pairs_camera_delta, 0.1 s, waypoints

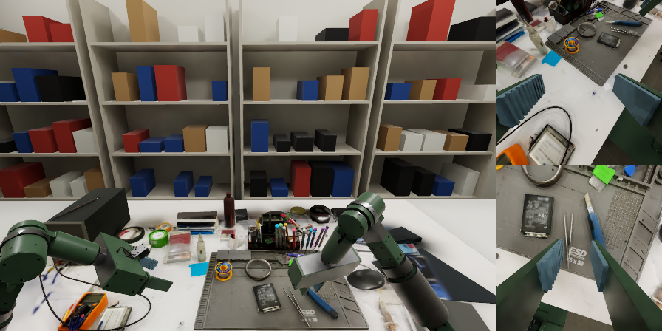R 163 324 629, -12 75 65, 95 -10 29, 33. L -223 270 586, 53 53 66, 65 24 -72, 86. Base. Camera 594, 0 -95 -32

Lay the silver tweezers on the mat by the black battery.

R: position x=-6 y=+4 z=+3 rotation rx=+0.1 ry=+0.2 rz=-0.1 grip=+1 | L: position x=+0 y=+0 z=+0 rotation rx=+0.0 ry=+0.1 rz=+0.0 | base forward=+0 left=+0 turn_left=+0.0
